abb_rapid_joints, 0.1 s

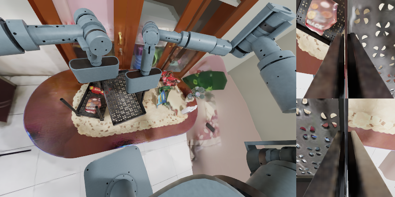R joints 40 69 -7 -89 105 90 64, 511 -200 302, -28 -2 -96, 5 -100 0, 2. L joints -39 101 2 -68 -90 88 -82, 622 -29 301, -1 -1 -100, 5 -100 1, 2. Base. Head -27 68. Camera 340 -22 784, 30 -40 -87, -34 -89 29
T_ROB_R: MoveAbsJ [40.0,68.8,-7.2,-89.0,104.9,90.0,64.2], vmax, fine, tool0;
T_ROB_R: g_MoveTo 1.7;
T_ROB_L: MoveAbsJ [-39.0,101.4,1.9,-67.5,-90.1,87.8,-81.6], vmax, fine, tool0;
T_ROB_L: g_MoveTo 1.7;
Set_base [0.0,0.0,0.0];
Set_head [-27.3,68.0];

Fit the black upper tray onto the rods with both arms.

T_ROB_R: MoveAbsJ [41.3,71.9,-5.5,-84.9,107.2,90.5,71.2], vmax, fine, tool0;
T_ROB_R: g_MoveTo 0.0;
T_ROB_L: MoveAbsJ [-41.4,101.2,1.5,-61.4,-92.5,89.0,-67.5], vmax, fine, tool0;
T_ROB_L: g_MoveTo 0.0;
Set_head [-27.4,68.0];
